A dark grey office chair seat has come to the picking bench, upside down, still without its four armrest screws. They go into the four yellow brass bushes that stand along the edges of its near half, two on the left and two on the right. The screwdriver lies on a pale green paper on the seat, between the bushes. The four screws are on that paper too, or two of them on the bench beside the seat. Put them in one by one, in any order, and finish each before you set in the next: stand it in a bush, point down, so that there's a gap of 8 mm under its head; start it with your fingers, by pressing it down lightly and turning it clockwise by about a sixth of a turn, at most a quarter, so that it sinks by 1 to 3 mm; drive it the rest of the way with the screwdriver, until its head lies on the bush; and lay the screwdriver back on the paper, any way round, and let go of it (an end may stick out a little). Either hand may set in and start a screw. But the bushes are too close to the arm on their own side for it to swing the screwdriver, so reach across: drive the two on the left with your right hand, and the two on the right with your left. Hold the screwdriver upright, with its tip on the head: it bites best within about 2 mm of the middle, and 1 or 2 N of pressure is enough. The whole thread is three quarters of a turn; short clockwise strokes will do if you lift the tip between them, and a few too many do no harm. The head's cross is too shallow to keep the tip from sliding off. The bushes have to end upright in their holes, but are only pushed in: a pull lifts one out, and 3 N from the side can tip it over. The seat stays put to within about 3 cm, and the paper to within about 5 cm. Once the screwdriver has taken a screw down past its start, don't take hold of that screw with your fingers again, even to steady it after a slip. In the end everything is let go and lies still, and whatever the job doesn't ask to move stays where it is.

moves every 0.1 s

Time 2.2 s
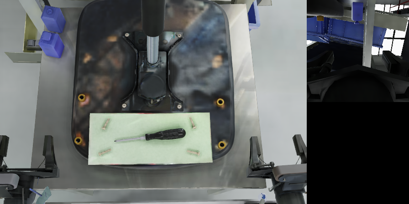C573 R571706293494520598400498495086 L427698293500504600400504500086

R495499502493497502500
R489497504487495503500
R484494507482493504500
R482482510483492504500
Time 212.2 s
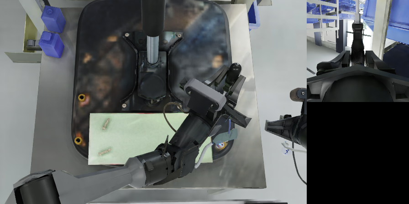C573 R579701303504587549401498511024 L543676323557505582418507557024

L508487498512502503490
L510487497512503503490
L510487497512503503490
L509488496511503503490
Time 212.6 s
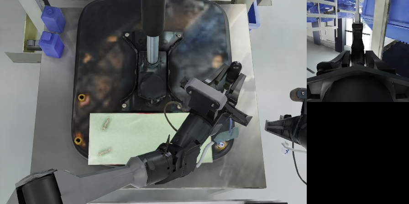C573 R579701303504587549401498511024 L543676324556503583417506556024

L508489495510503503490
L507491495508503502490
L506493495506503501490
L504495497504502501490
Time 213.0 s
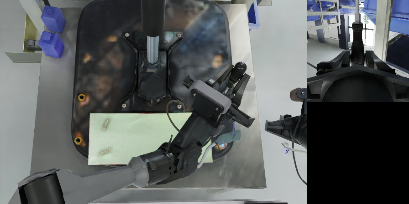C573 R579701303504587549401498511024 L545674323559498581419499559024

L501498498
hold
hold
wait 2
L499505500
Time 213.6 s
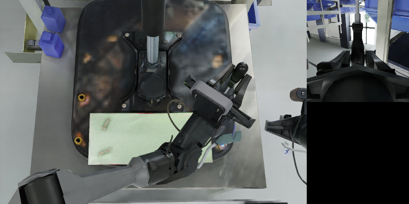C573 R579701303504587549401498511024 L545673323559497581419498559024

L499510500
L500519500497501501490
L502528499495501503490
L503527499495505504490
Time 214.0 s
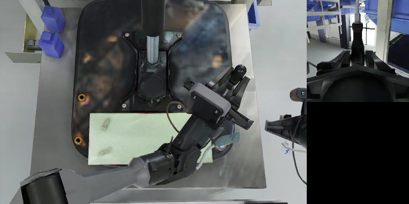C573 R579701303504587549401498511024 L545676323559498581419499559024

L503524498495509504490
L504524497495513504490
L504525496494515505490
L504525496493519506490
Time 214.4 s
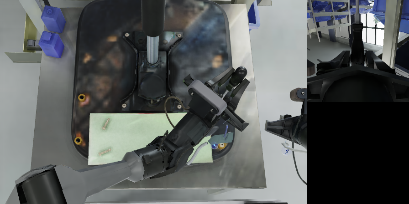C573 R579701303504587549401498511024 L546678322569498572428497569024

L502526496493522507490
L501526497493524507490
L499526498493523506490
L498525499493522506490
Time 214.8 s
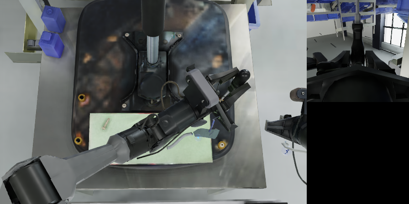C573 R579701303504587549401498511024 L548678321586499550450495586024

L497524501494522505490
L497523503493521505490
L498522504492521504490
L498520504492521503490
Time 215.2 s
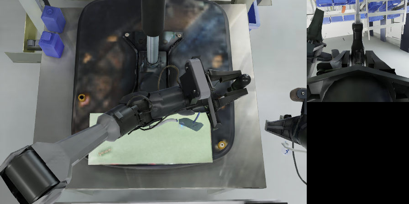C573 R579701303504587549401498511024 L548678318597501523477491597024

L498519505491521502490
L498519506490521502490
L498518507490520503490
L498501509489511499490
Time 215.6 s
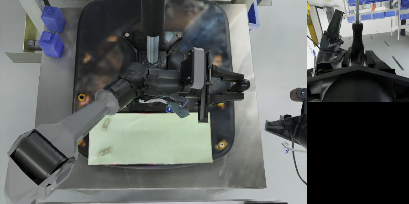C573 R579701303504587549401498511024 L547678315600503492508488599024

L498485510488503494490
L498482515487496494490
L497479519487494494490
L495475520488493494490
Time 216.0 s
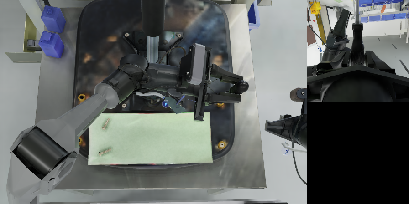C573 R579701303504587549401498511024 L546678314599505485515493599024

L494471523490492493490
L495472523492491492490
L496474522493491492490
L498475520493491491490
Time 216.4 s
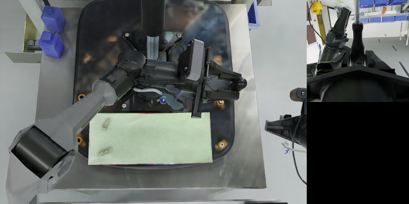C573 R579701303504587549401498511024 L545677315599506485515495599024

L498476519493491491490
L499476519493491491490
L499476519493491491490
L499477518493491492490
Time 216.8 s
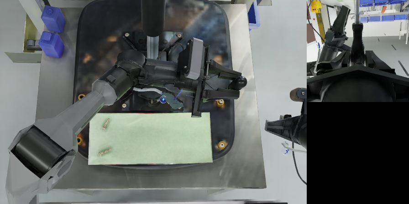C573 R579701303504587549401498511024 L545676316599504486514495599024

L499480516493492493490
L500484513494494494490
L500489508496496495490
L500493504497498497490
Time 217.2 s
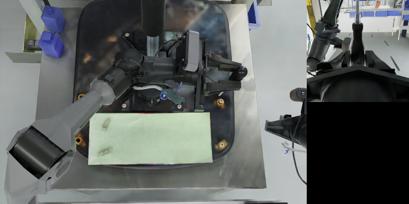C573 R579701303504587549401498511024 L545672320600499492508499600024

L500496502
hold
hold
hold
L501501500500492500490
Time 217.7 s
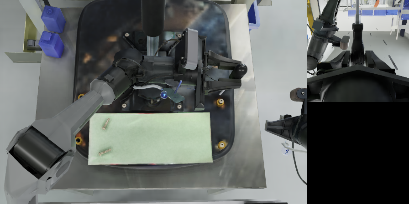C573 R579701303504587549401498511024 L545671320600498493507500600024

L502501501500484499490
L502503501500477500490
L504504500501476500490
L503505499501476501490
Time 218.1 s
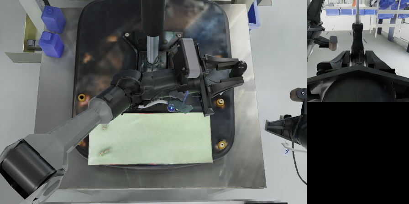C573 R579701303504587549401498511024 L545671322599497516484502599024

L503504499501476501490
L502504497502477501490
L503502496503478500490
L503500495504478500490
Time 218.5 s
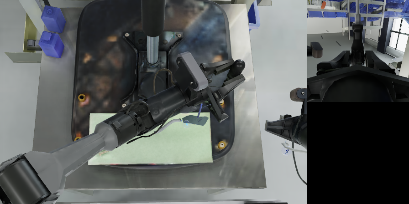C573 R579701303504587549401498511024 L544674324587501549451505587024

L503498494505478500490
L502495494507478501490
L501492495508477501490
L501490497510477501490
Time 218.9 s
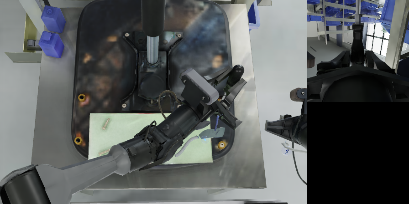C573 R579701303504587549401498511024 L544677322572506569431508572024

L501486500512475501490
L501487501513483502490
L501488500513491503490
L504488499513498504490
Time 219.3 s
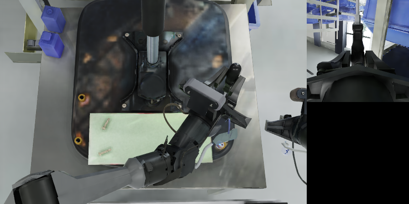C573 R579701303504587549401498511024 L543677323557506582418510556024

L507486497514501504490
L509486495515503504490
L509487494515503505490
L509488494513504504490
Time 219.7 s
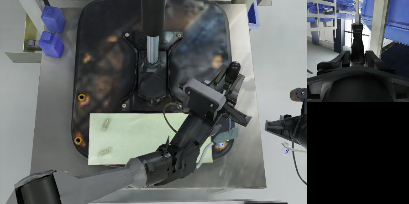C573 R579701303504587549401498511024 L543676324556504583417507555024

L509489494511504504490
L507490495509504503490
L505492496507503502490
L503494497504502501490
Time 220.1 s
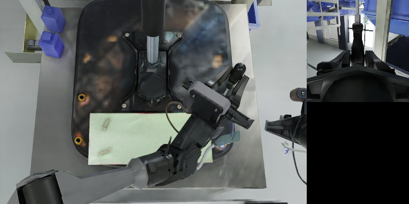C573 R579701303504587549401498511024 L544674323558499581419500558024

L501497498
L500499500
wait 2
L499504500
L499508500
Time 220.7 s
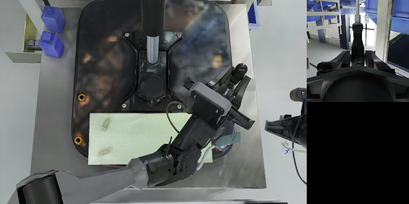C573 R579701303504587549401498511024 L545673322559498581419499559024

L500518500499500501490
L501527499496500503490
L502528498495505504490
L503524498495509504490
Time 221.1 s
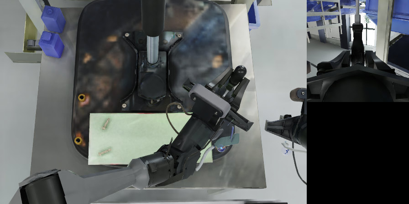C573 R579701303504587549401498511024 L545676322560498580420498560024

L503528497494513505490
L504532496492515506490
L502533496492519507490
L501533497492522508490
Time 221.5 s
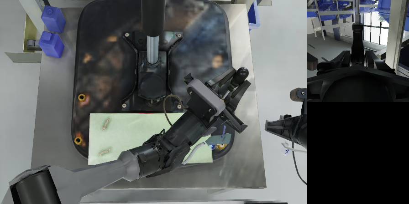C573 R579701303504587549401498511024 L546676321573497568432497573024

L500533498492524508490
L499533500492523508490
L497532501493522507490
L496531503493521507490
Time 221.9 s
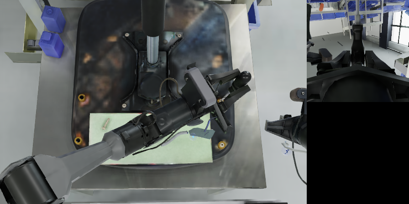C573 R579701303504587549401498511024 L547676319590498544456493590024

L496530504492521506490
L497528506492521505490
L497527508491521505490
L497526509490520505490
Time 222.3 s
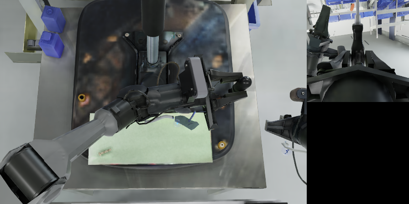C573 R579701303504587549401498511024 L547677316599500514486490599024

L497525510490519505490
L497524511489518504490
L497507513488510500490
L497491514487502495490
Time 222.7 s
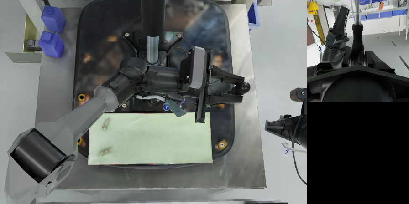C573 R579701303504587549401498511024 L547677313599503488512488599024

L499487519485495495490
L501484522485492496490
L501476524486491495490
L500469525487491493490
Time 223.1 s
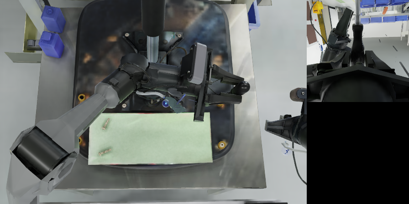C573 R579701303504587549401498511024 L546677313599506484516496599024

L500472524488491493490
L500477523490490493490
L500481522491490493490
L500483521491490492490
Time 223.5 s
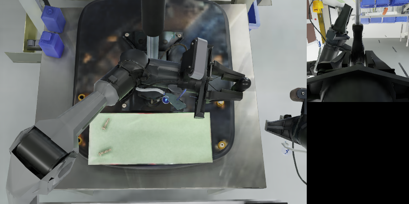C573 R579701303504587549401498511024 L546675314599506484516497599024

L500482521491490492490
L500482522491490492490
L500483520491491493490
L500485516492492493490
